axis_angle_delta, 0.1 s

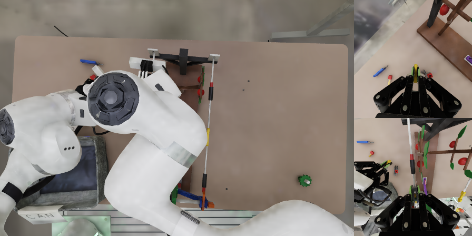R 476 78 216, -3 0 -100, -7 -100 0, 18. L 552 201 96, 30 -41 -86, -80 -60 1, 11. Camera 455 -8 852, 2 2 -100, -1 -100 -2

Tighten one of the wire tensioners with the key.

right position: 0.0 0.0 0.0; gripper: 0.0
left position: -0.1 0.0 0.2; rotation: -0.42 0.60 0.68 2.2; gripper: 0.0
